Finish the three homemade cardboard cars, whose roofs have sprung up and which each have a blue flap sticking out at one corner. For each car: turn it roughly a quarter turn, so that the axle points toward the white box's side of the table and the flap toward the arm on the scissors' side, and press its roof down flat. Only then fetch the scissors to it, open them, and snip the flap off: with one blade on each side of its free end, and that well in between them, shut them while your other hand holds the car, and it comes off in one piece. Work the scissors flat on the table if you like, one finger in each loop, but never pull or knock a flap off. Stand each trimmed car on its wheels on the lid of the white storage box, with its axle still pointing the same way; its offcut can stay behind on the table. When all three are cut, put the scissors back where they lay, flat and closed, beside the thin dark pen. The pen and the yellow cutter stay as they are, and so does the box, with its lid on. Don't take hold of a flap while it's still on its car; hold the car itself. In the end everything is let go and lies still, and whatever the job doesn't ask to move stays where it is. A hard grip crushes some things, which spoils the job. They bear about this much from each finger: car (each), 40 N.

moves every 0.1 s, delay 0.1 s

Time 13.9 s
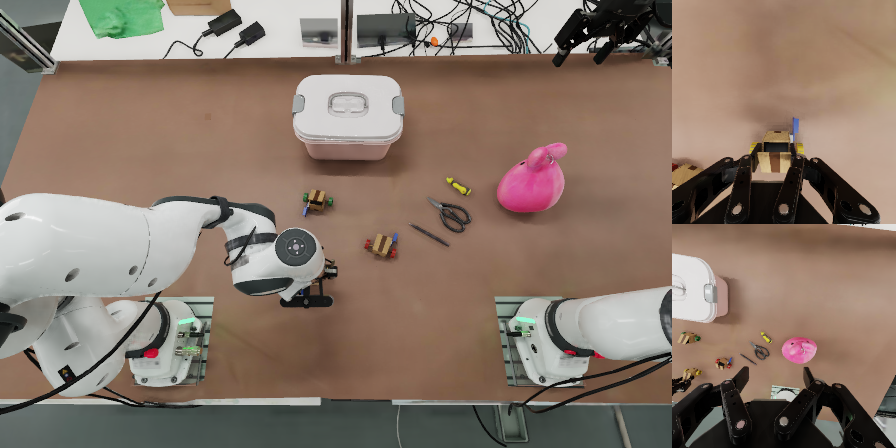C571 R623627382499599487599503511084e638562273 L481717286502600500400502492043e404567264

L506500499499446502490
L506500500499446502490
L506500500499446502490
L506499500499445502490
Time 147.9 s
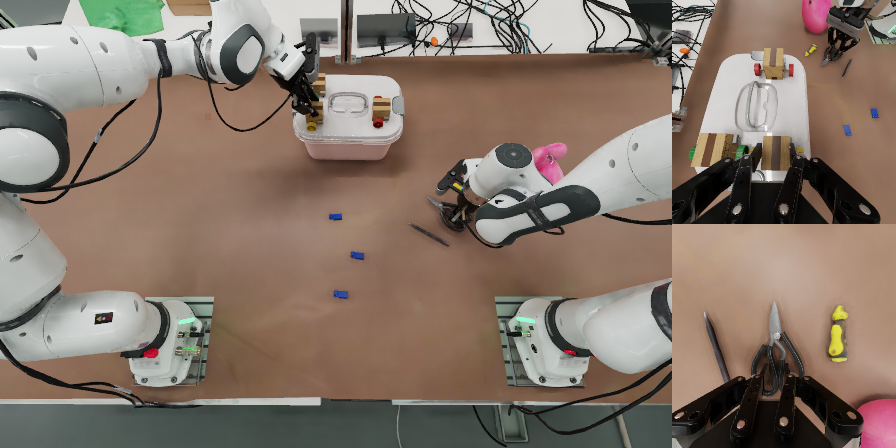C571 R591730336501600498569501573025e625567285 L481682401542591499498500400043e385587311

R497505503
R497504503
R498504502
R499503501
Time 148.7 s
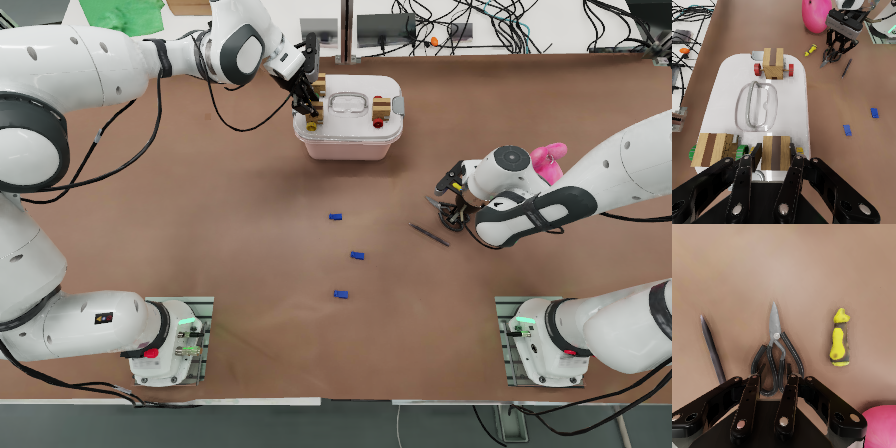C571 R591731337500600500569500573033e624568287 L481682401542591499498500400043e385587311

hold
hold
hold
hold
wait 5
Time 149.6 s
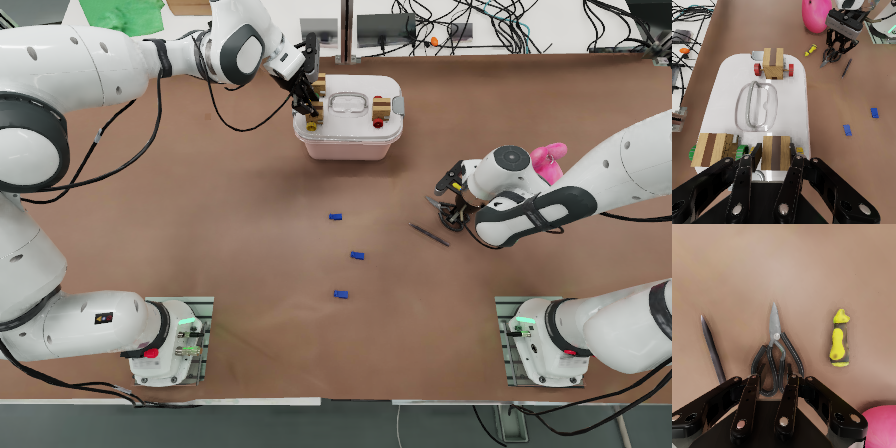C571 R591731337500600500569500573033e624568287 L481682401542591499498500400043e385587311

hold
hold
hold
hold
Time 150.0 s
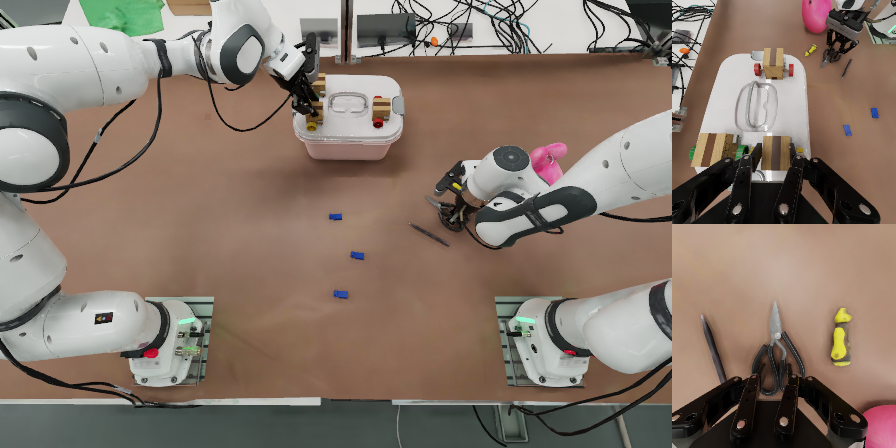C571 R591731336501600499569500573033e624568287 L481682401542591499498500400043e385587311

R501491501 L500500500500500500518
R501484501 L500500500500500500518
R501464501 L500500500500500500518
R502445502 L501500500500500499514
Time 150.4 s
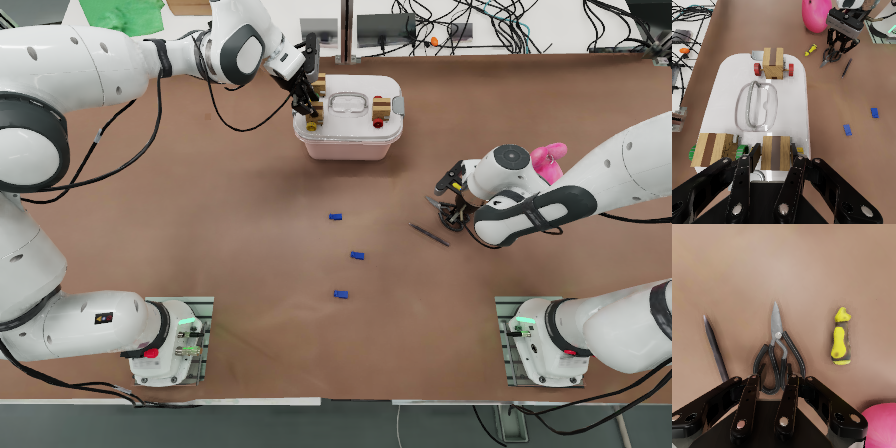C571 R590730336500600498569501572033e625567284 L481682401542591499498500400053e385588311

R502437502 L499491500
R503435502 L496482500
R504452500503499500500 L490462500
R504471499 L483444501
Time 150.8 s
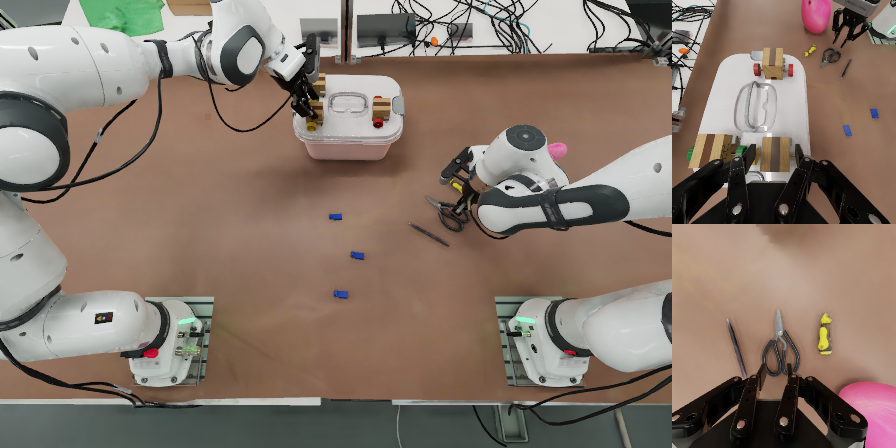C571 R590714337501600498569501572033e630562270 L482681401543591499498500400061e384587311

R504489497 L479436499
R504499496 L477434495
R503503497500499500540 L483450492499501501523
R502502499500499501540 L489466490499501501523
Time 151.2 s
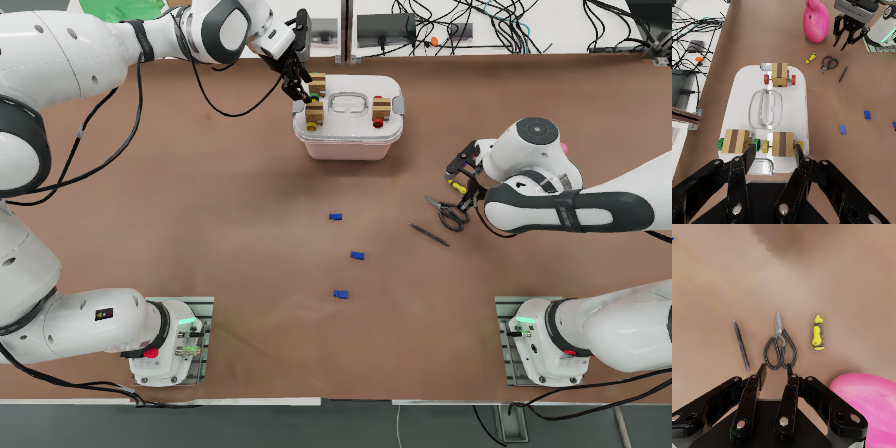C571 R590708337501600499569500572034e633561263 L477667404543590501499501400061e382584308

R501501500500499501540 L494481490498501500522
R501501500501499501535 L497489491498501500510
R502501501501500500522 L497491492
R502501501501500500509 L497491492
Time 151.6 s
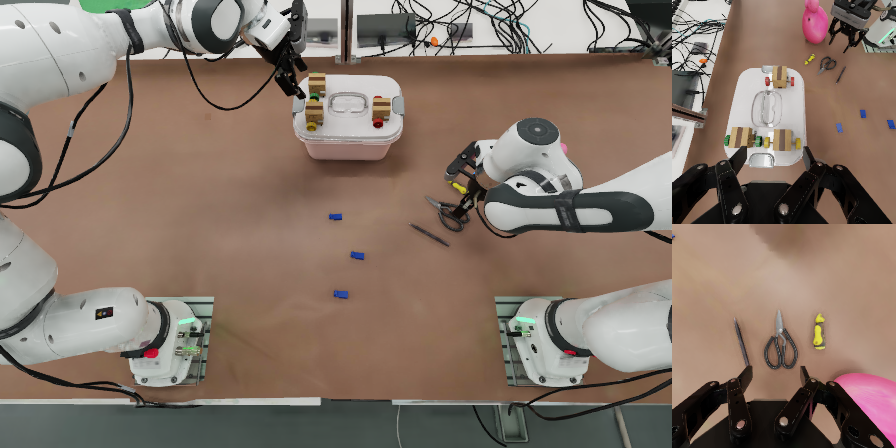C571 R590708336501600499569500573079e633561263 L476663403542591501499502400083e382582305

L497491492
R501500502 L497491492
R501500502 L497491494
L496492496
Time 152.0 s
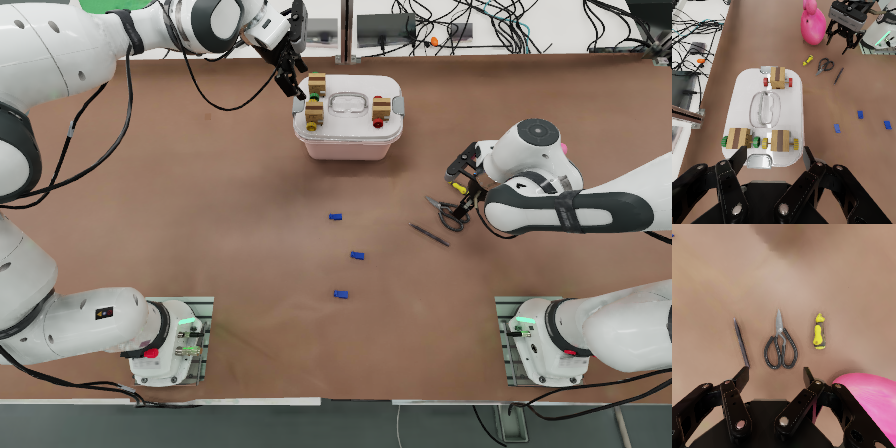C571 R591709336500600499569500572084e633561263 L476662402542591500499500400083e382581305

L496494498
L496498500
L497501500
L499503500
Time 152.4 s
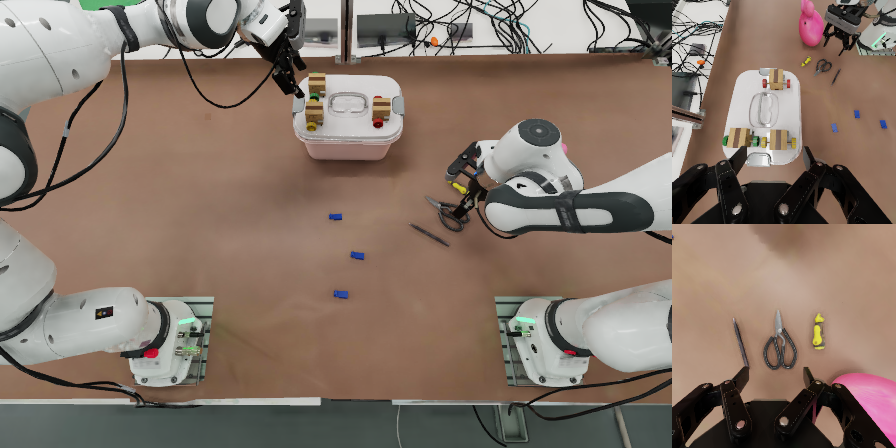C571 R591709336500600499569500572084e633561263 L475660401542591500498500400083e382580303

L500504500
L501504499
L501503499
L501502500
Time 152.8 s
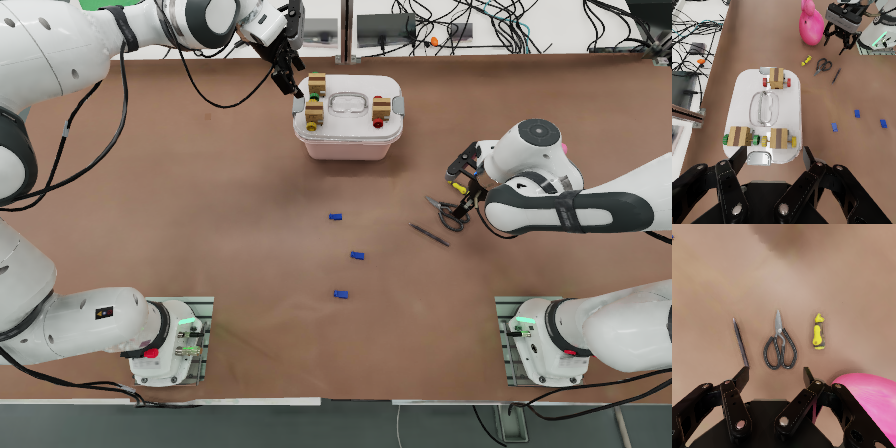C571 R591709336500600499569500572084e633561263 L475660401542591499499500400083e382580303

L502501500
hold
hold
hold
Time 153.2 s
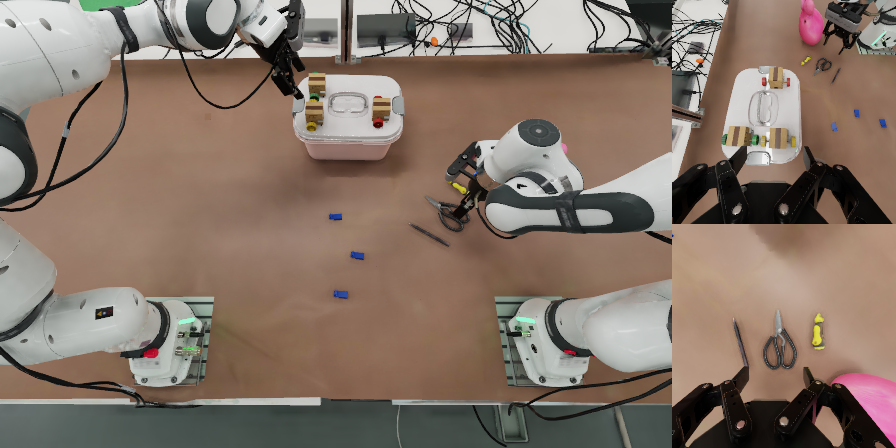C571 R591709336501600500569500573084e633561263 L475660401542591499498500400083e382580303

hold
hold
hold
L500500502
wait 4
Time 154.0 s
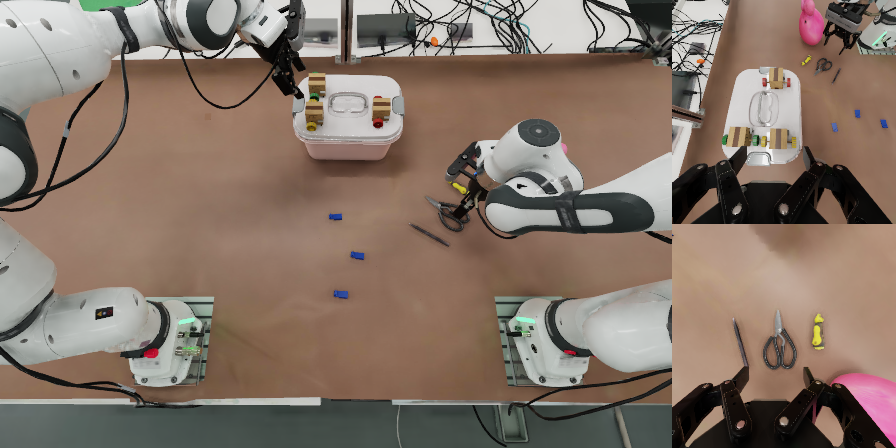C571 R591709336501600500569500573084e633561263 L475660401542591500499500400083e382580303

hold
hold
hold
hold
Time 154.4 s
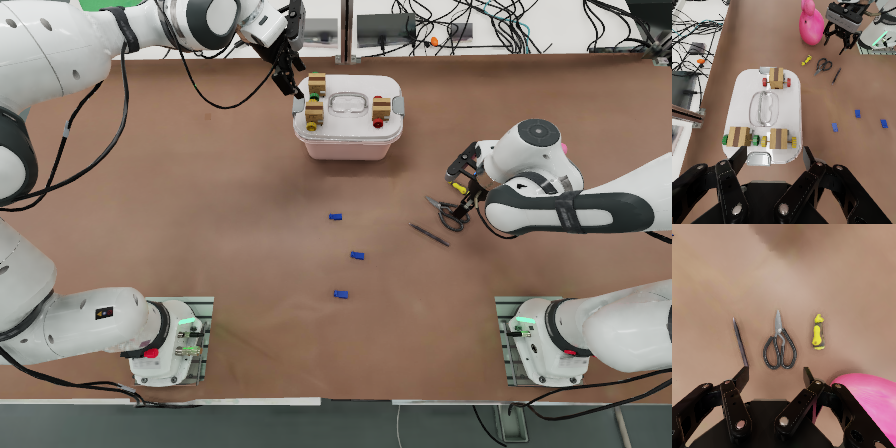C571 R591709336501600500569500573084e633561263 L475660401542591500499500400083e382580303

done
